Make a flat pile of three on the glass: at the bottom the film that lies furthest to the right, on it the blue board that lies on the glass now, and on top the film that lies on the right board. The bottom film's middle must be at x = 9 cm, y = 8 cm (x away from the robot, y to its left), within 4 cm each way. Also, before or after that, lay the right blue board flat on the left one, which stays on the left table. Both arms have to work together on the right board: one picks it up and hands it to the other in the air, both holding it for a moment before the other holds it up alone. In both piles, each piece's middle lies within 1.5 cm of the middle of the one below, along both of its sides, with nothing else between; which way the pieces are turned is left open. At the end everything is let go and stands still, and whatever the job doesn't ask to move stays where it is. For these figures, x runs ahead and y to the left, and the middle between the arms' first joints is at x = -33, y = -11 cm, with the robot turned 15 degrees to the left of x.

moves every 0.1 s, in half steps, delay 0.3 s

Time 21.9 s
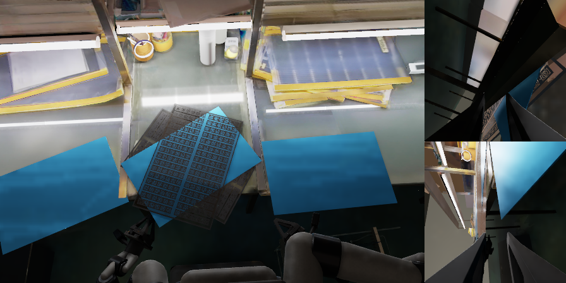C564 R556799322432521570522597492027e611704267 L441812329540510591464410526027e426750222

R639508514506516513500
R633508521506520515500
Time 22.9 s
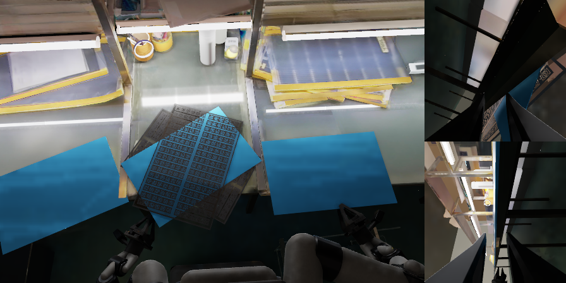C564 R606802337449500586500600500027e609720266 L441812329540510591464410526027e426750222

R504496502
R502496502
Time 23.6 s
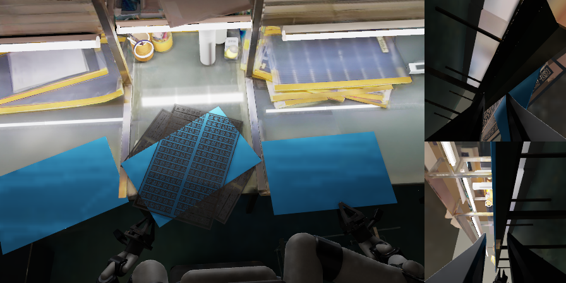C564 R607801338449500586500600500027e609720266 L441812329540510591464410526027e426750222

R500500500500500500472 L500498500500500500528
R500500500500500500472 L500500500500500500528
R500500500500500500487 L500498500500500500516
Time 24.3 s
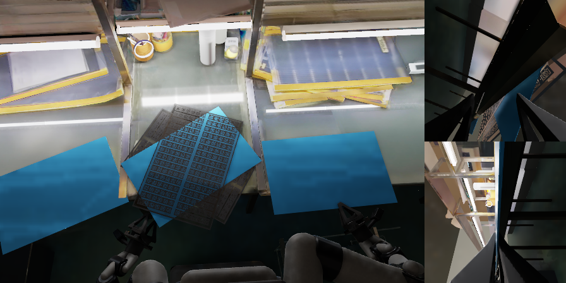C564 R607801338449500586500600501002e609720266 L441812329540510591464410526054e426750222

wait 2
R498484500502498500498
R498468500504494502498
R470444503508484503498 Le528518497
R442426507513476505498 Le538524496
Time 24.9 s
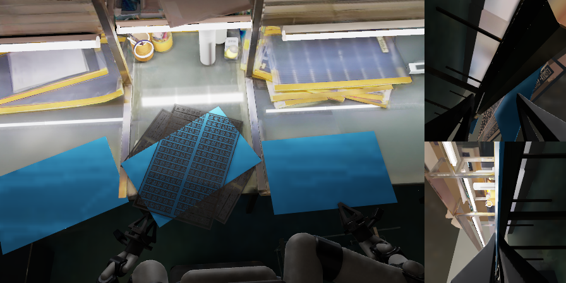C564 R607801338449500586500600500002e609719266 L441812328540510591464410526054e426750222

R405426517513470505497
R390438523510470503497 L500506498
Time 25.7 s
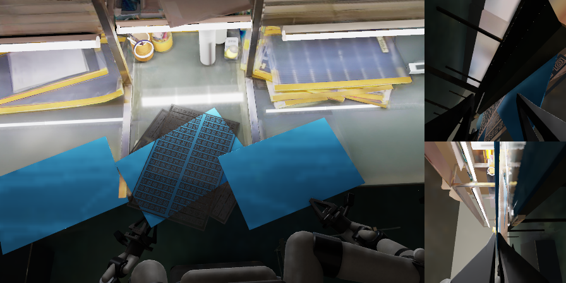C564 R573789338423501564501600499003e611706270 L441812327541510591463411526054e434754221

R374468507507476507497 L499404460524534513500
R374466507507478507497 L519402470526534517500
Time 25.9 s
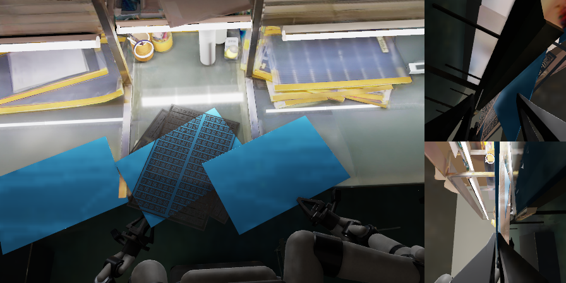C564 R559788339417502556502600499003e611707270 L438804324550505586470408523054e433753220

R378466504505478507497 L553420488525530521500e525510493
R382464504505478507497e487556495 L577440503523526523500e544524499
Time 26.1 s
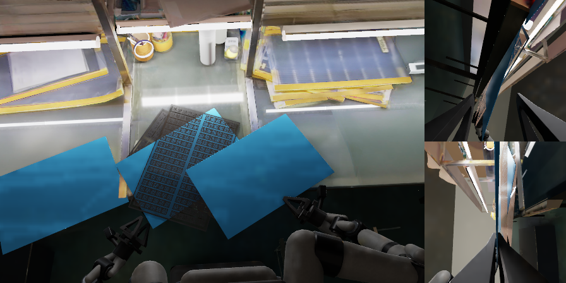C564 R547787339413502549502600499003e610710270 L438793322560500580477404517054e431751219

R408468505505484507497e487550493 L593466519518518520500
R430472502505490507497 L591480534516512520500
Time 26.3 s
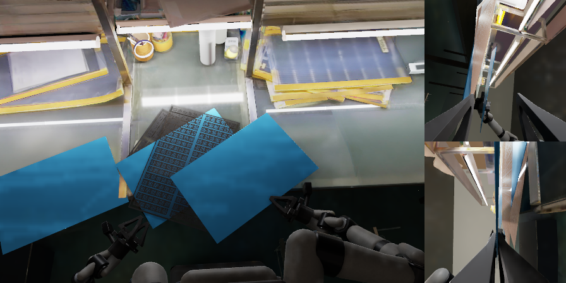C564 R538786338410502544502600499003e610713270 L441787321566498575485402512054e432752218

R463486496501494506497 L570496532510506517500
R482482500503496508497 L545502525506502513500e542528515
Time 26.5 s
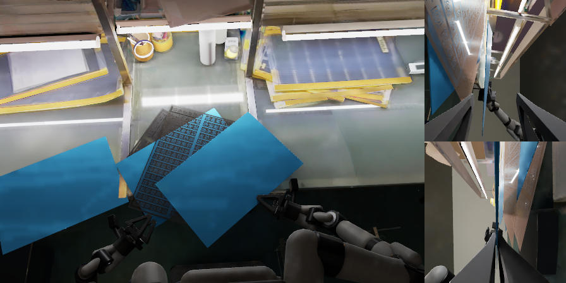C564 R529783340408501539502600501003e608718270 L452782322572497569491401505054e435753218

R491478507505498507497 L516508514501500510500e536522512
R493478509505500505497 L505502505
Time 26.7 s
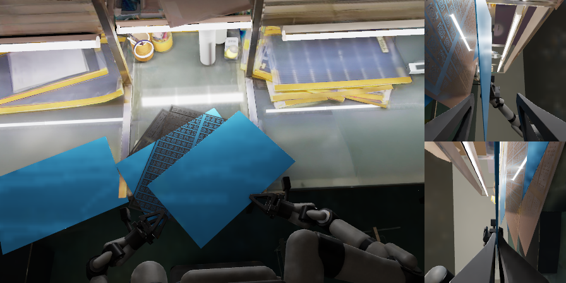C564 R525784338407502537502600499003e608720270 L461781325575497566495400501054e438755219

R495478509505500505497 L496504500
R495480507505498505497 L494506499
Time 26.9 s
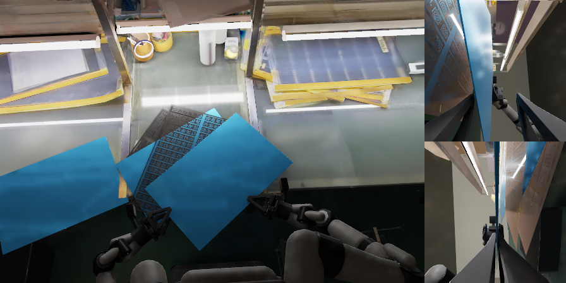C564 R525784338407502536501600499003e608721270 L463781327575498566498400500054e440757220

R495482505505498505497 L494506499
R496488504 L496506498
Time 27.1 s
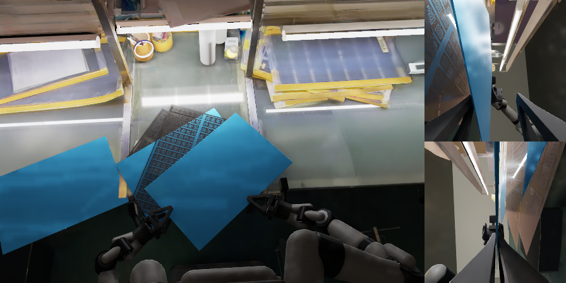C564 R525784338407502536501600499003e608721270 L463781328575498566498400500054e440757221

R496494500 L496504500
R496496500 L496502500
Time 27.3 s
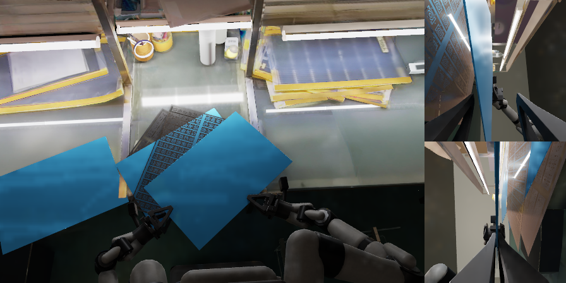C564 R525782339407500536500600500003e608721270 L464782327575499566498400500054e441757221

R498496500
hold
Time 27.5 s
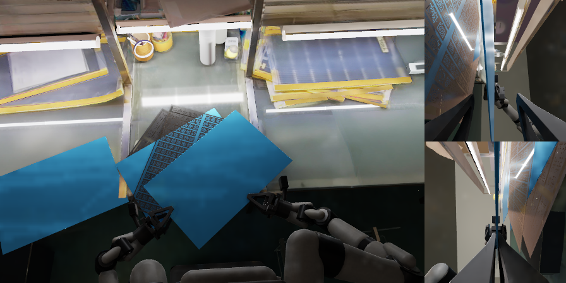C564 R524782339407499536499600501003e608721270 L463782327575500566499400500054e441758221

hold
hold
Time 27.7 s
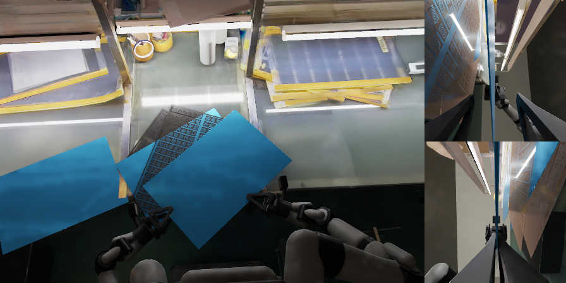C564 R524782339407499536499600501003e607721270 L463782327575500566499400500054e441758221

hold
L500500500500500500460
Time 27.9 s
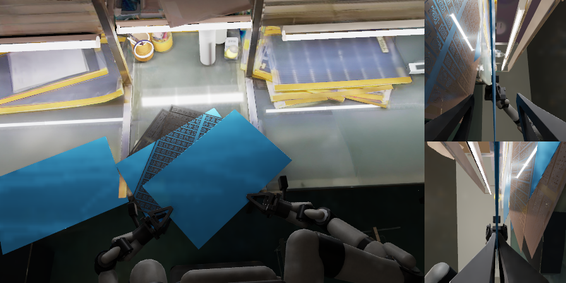C564 R524782339407498536499600501003e607721270 L463782327575500566500400501054e442758221

L500500500500500500460
L500500498500500500460
L500500500500500500480
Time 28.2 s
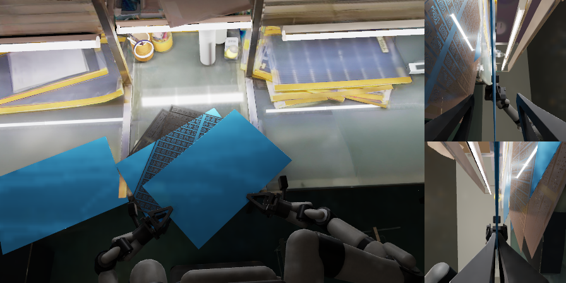C564 R524782339407498536499600501003e607721270 L463782327575500566500400501040e442758221

hold
hold
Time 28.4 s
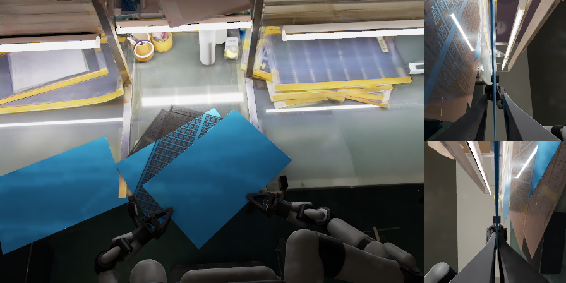C564 R524782339407498536499600501003e607721270 L463782327575500566500400501002e442758221

hold
hold
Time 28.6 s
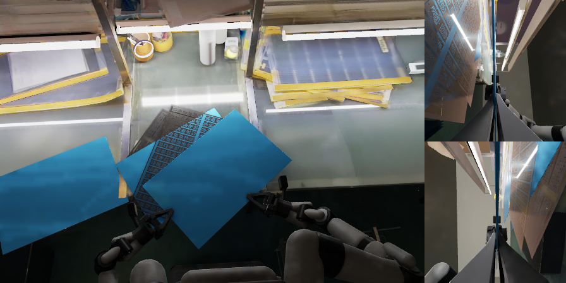C564 R524781339407498536499600501007e607721270 L463782327575500566500400501002e442758221

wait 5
R500500500500502500540
R500500500500500500540
R511504493498500500540
R527508491498502498526 L500496500e516508502
R558512477498502496513 L481494496504492496498e526508495
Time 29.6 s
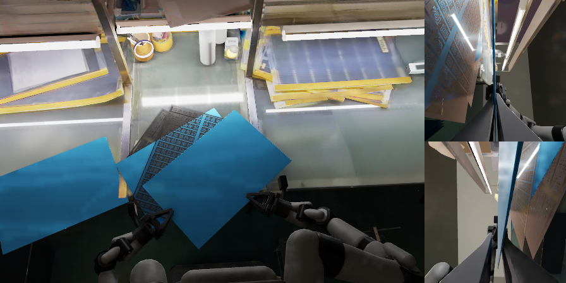C564 R524781339407497535498600502033e608721270 L463783327575502566501400502002e442758221

R577512467498502496505 L461496496505482495498
R590516463496502496500 L424504487505466495498
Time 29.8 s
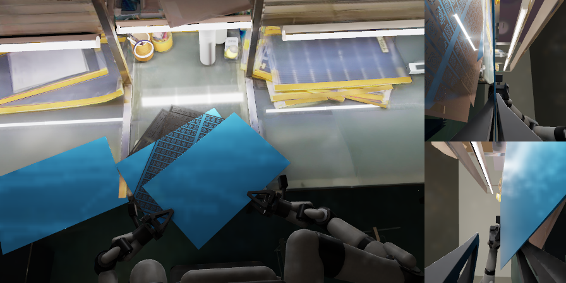C564 R525780339406496535497600503055e608719270 L463783327575502566501400502003e443758221

R592518461494502497500 L400510475505456491498
R577522469495502495500 L384514469505450491498
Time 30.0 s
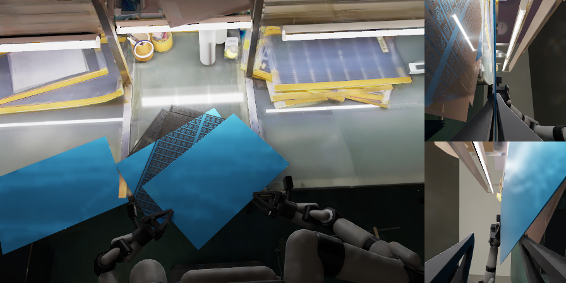C564 R532779336406496535497600504059e610714270 L460782327572500569501400499003e445759220

R559522475495502493500 L382512470507450493498e570512496
R530518482495502495500 L382506470507450495498e576520513
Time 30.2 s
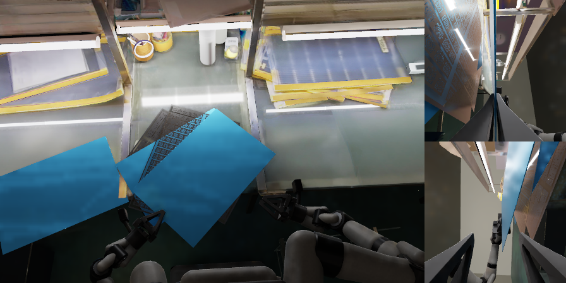C564 R540778333406494535495600504059e611708270 L450784325561499579500400499003e449758217

R517518488496502496500 L382506472505450495498
R509518491 L384504473506450497498
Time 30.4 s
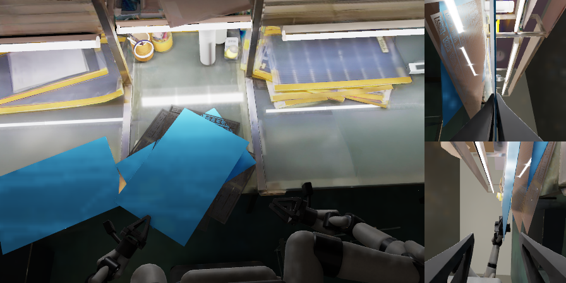C564 R545778331406495535496600504059e612705271 L437786321546498589500400498003e455758215

R509518491 L376498474508446499498e552520544
R507518491 L376498470506446499498e551526560
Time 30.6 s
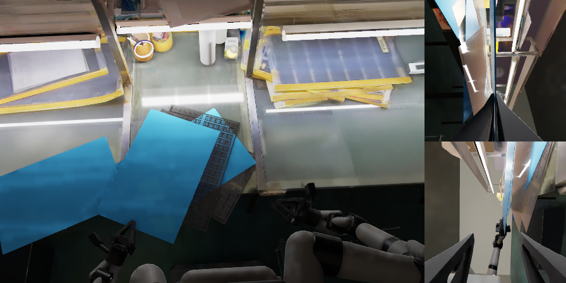C564 R546778331406496535497600504059e612704271 L425789318530498595499400498003e460760216

R507518491 L382500474506448497498
R505514491 L384508473506450499498
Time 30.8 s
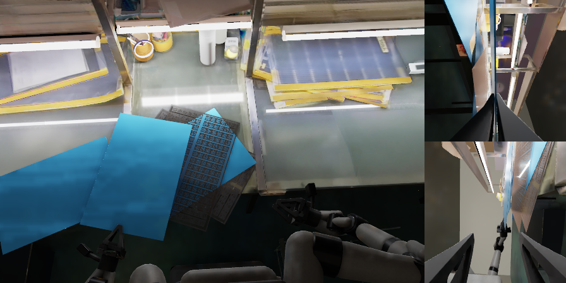C564 R546778331407496535497600503059e612704271 L409789313507497600501400497003e466762221

R504508496 L378508470508450501498
R502504498 L392520472506462499498e486514556
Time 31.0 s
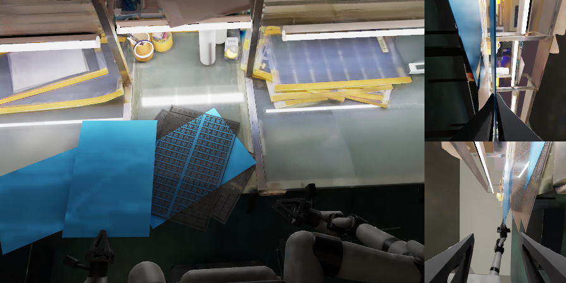C564 R547779330407496536497600503059e612705270 L401791311494497600500400497003e469763224

R502504500 L409530478506472499498e472512552
L439528493504484502498
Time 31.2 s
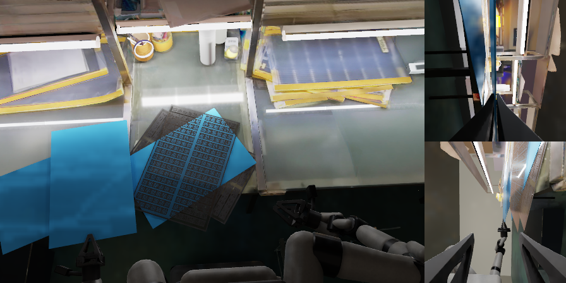C564 R547780330407496536497600502059e612705270 L385794306472497596501400497003e469765230

L462522498502494502498
L482508504
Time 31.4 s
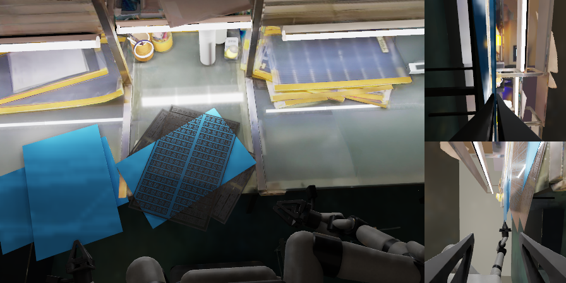C564 R547780330407497536497600502059e612705270 L378798303464497593501400497003e467765233

L495502505
hold
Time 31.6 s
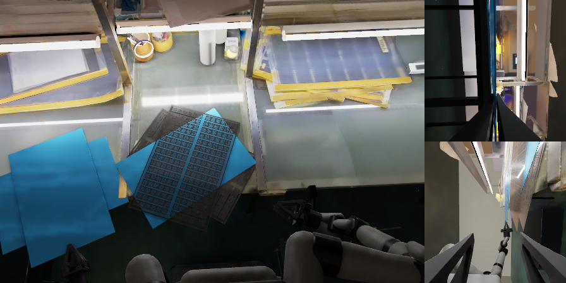C564 R547780330407497536497600502059e612705270 L374800302462495592501400496003e464766234

hold
hold
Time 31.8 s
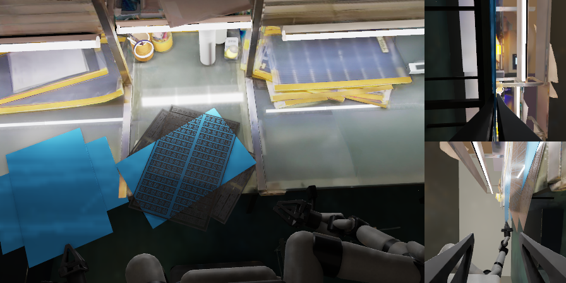C564 R547780330407497536497600502059e612705270 L374801302462495592501400496003e463766234

hold
hold
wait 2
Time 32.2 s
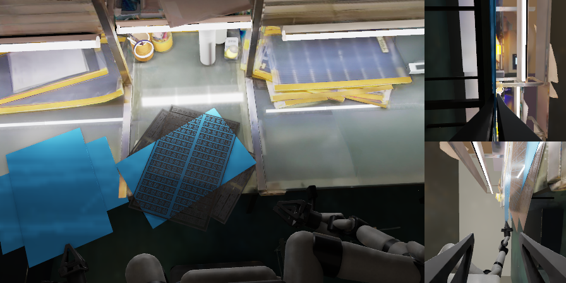C564 R547780330407497536497600502059e612705270 L374801303462495592501400496003e463766235

hold
L500506500500500500538
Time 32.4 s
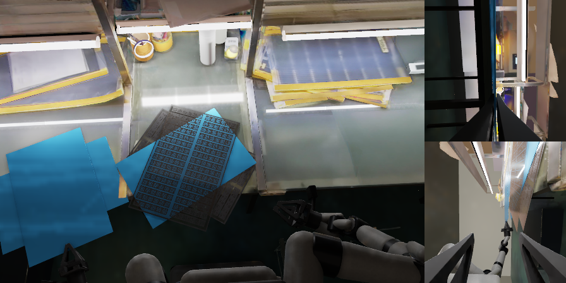C564 R547780330407497536497600502059e612705270 L374801303462495592501400496003e463766235

L500512500500500500538
L504514485500500500528
L512518468496500498508
L523518441494500497500
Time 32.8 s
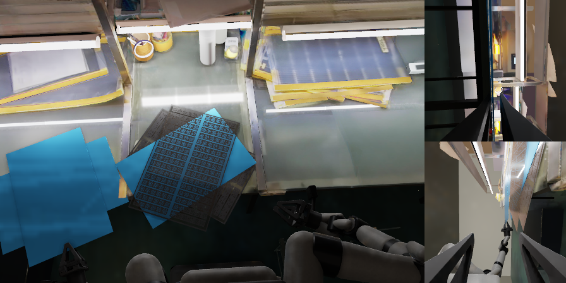C564 R547780330407497536497600502059e612705270 L373799304462492592503400492035e462766235

L535518417494498497500e537492472
L531512422e538494479
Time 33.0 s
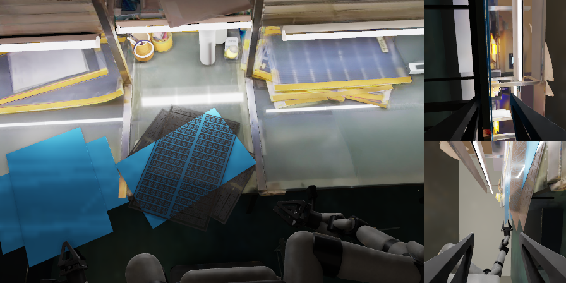C564 R547780330407497536497600502059e612705270 L373800303462491592503400492039e463765234

L527516438496498496500
L518510468
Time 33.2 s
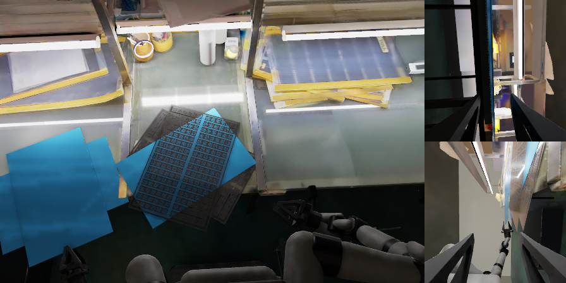C564 R547780330407497536497600502059e612705270 L376800297463492592503400492039e465765231

L510508483
L507508489
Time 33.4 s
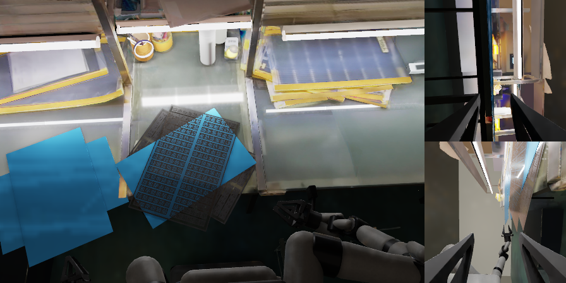C564 R547780330407497536497600502059e612705270 L378801291462492592503400493039e468764230

L507508489
L507508489
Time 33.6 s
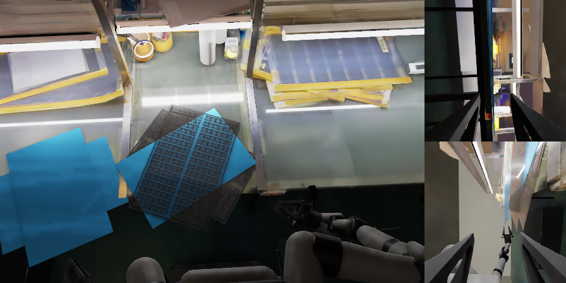C564 R547780330407497536497600502059e612705270 L379801290462492592503400492039e468764229

L505508491
L504506496
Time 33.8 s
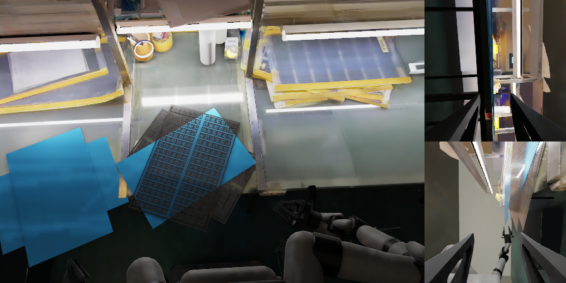C564 R547780330407497536497600502059e612705270 L379801290462492592503400492039e468764229

L502504498
hold
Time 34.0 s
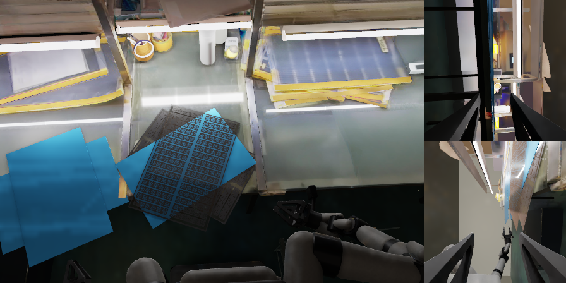C564 R547780330407497536497600502059e612705270 L379801289462493592502400493039e469764229

hold
hold
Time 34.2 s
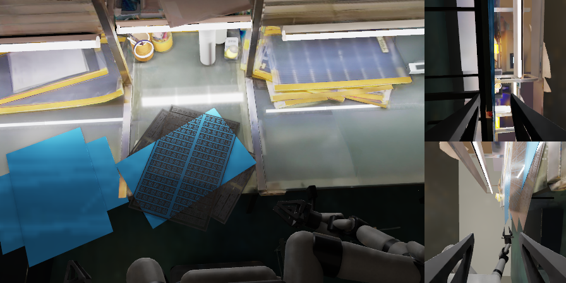C564 R547780330407497536497600502059e612705270 L380801289462493592502400494039e469764228

hold
L519500506498512498500
L537500510498522496500
L571498520495538493500
L600496533495554491500e485492478
L615496537497558492500e483492476
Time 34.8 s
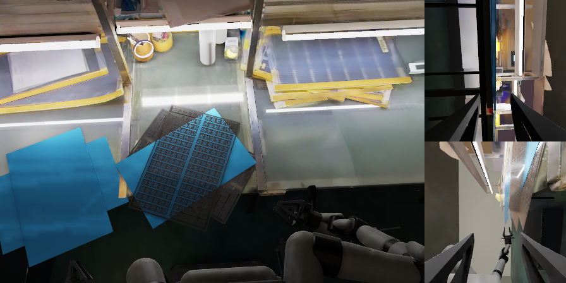C564 R547780330407497536497600502059e612705270 L383802289468496594500400496039e468763226

L611494535497556494500
L617496537499554494500
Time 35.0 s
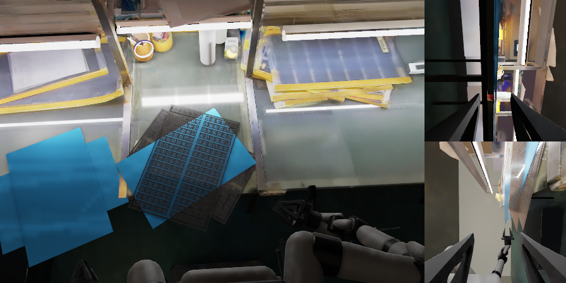C564 R547780330407497536497600502059e612705270 L394802292487499599495400499039e467762224

L615498533500550496500
L617500533500546498500
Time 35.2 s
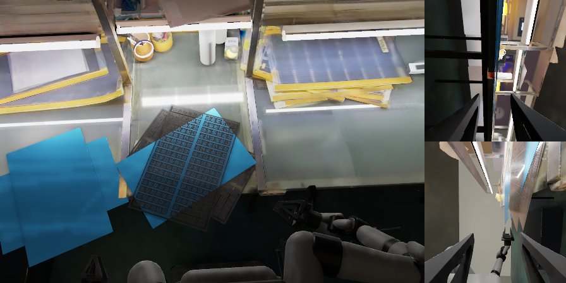C564 R547780330407497536497600502059e612705270 L405801296506500600493400501039e466761221

L615498535502540500500
L611496537502532504500e514502498
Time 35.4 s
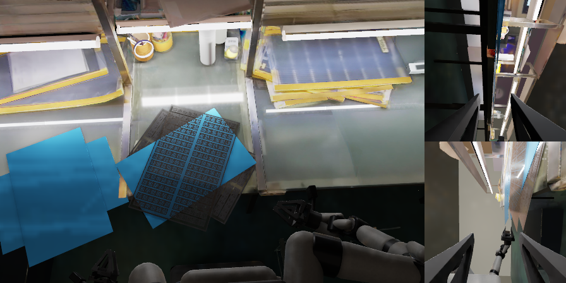C564 R547780330407497536497600502059e612705270 L417802299523501597492400502039e464760217

L612498541504528504500e525506505
L597494555507520505500
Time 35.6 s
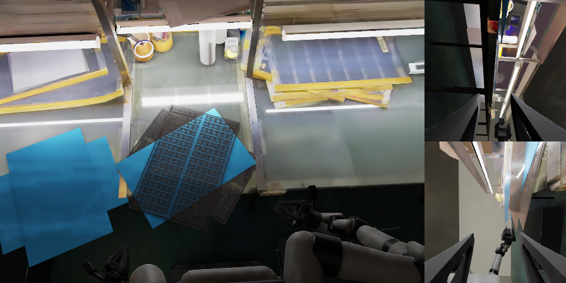C564 R547780330407497536497600502059e612705270 L429801303538501593493400504039e463759215

L586496566507514505500
L536496570507506507500
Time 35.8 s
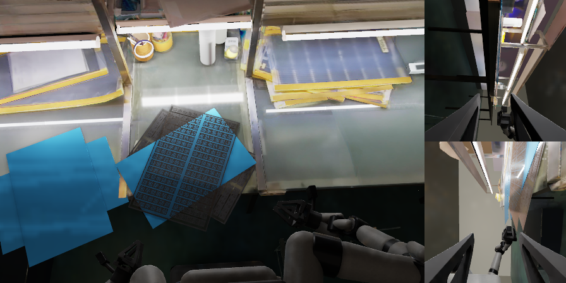C564 R547780330407497536497600502059e612705270 L440802307547502588496400504039e465760215

L499494575507502507500
L476494557505498505500
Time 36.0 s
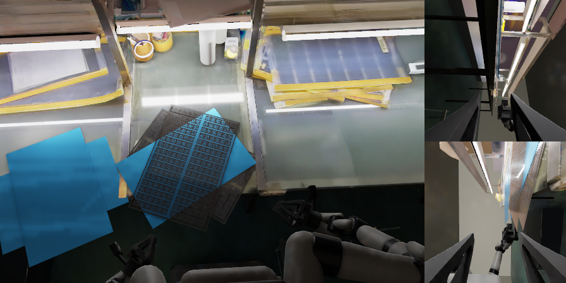C564 R547780330407497536497600502059e612705270 L450802312553502585497400504039e467761217

L478498539
L488500520
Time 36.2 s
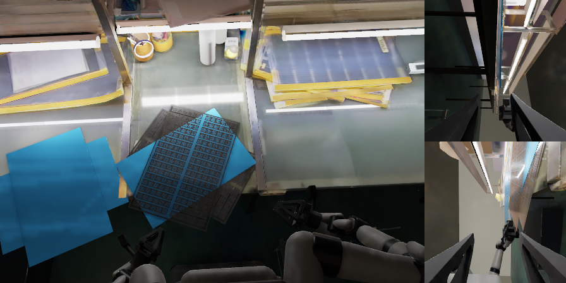C564 R547780330407497536497600502059e612705270 L451801319554501584499400501039e467763221

L495500507
L496498504
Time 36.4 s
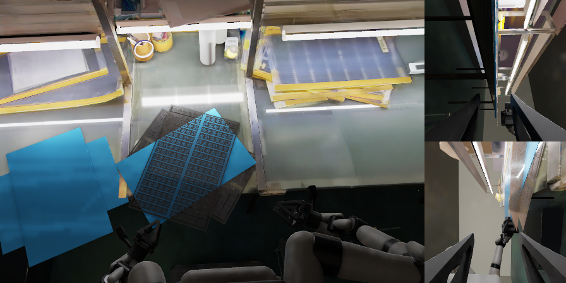C564 R547780330407497536497600502059e612705270 L449801323554501584500400501039e466764224

L496498504
L496498504
